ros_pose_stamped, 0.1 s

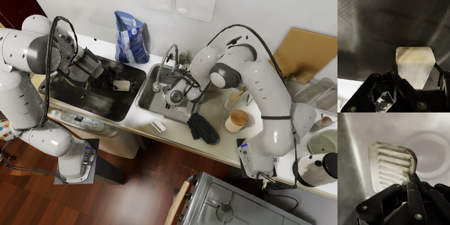R 397 -21 -158, 41 10 -91, -86 38 -35, 3. L 413 300 34, -6 -49 -87, 99 -12 0, 57. Camera -245 -2 1070, 41 -1 -91, -2 -100 0
right_pose: {position: {x: 0.3966, y: -0.0210, z: -0.1576}, orientation: {x: -0.552, y: 0.805, z: -0.075, w: 0.204}}
right_gripper: {position: 0.0028}
left_pose: {position: {x: 0.4132, y: 0.2998, z: 0.0338}, orientation: {x: 0.723, y: 0.641, z: -0.192, w: 0.170}}
left_gripper: {position: 0.0574}

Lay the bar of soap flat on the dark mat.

right_pose: {position: {x: 0.4025, y: -0.0152, z: -0.1618}, orientation: {x: -0.544, y: 0.808, z: -0.077, w: 0.213}}
right_gripper: {position: 0.0005}
left_pose: {position: {x: 0.4138, y: 0.3008, z: 0.0331}, orientation: {x: 0.723, y: 0.641, z: -0.192, w: 0.170}}
left_gripper: {position: 0.0168}
